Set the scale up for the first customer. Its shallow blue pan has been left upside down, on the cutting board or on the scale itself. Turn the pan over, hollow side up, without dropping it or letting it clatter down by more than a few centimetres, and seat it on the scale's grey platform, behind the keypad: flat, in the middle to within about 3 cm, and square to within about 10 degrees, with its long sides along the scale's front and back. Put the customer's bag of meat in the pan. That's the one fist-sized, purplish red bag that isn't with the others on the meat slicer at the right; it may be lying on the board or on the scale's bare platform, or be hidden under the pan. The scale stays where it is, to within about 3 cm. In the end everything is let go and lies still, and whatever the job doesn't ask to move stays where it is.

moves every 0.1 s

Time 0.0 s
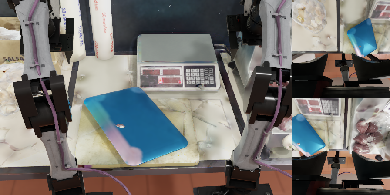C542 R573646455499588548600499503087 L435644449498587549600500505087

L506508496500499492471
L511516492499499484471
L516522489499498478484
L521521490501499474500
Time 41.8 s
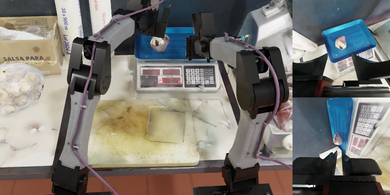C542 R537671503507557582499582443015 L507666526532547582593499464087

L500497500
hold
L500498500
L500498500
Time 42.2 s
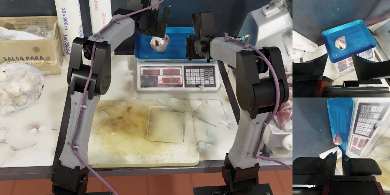C542 R537671503507557582499582443015 L507666526532547582593499464087

hold
L500498500
L500498500
hold
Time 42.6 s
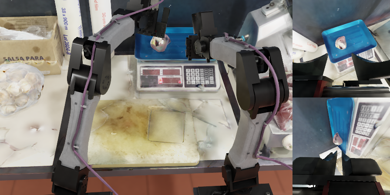C542 R537671503507557582499582443015 L507666526532547582593499464087

hold
hold
hold
hold
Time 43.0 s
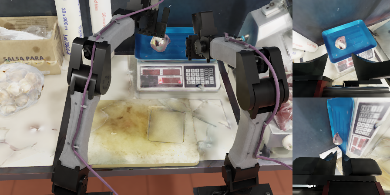C542 R537671503507557582499582443015 L507666526532547582593499464087

done
